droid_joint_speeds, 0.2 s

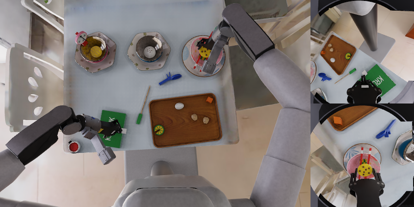R joints 93 25 -123 -49 2 -42 54, 563 -217 97, 7 7 -99, 42 90 10, 59. L joints -87 77 120 -118 6 -23 -45, 242 171 77, -11 -48 -87, -56 75 -35, 0. Camera 201 25 1012, 15 -1 -99, -6 -100 0

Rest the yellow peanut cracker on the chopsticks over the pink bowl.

[-0.02, -0.01, 0.00, 0.02, -0.02, 0.00, -0.03, 0.74, 0.00, 0.01, 0.00, -0.01, 0.01, 0.00, 0.00, 1.00]
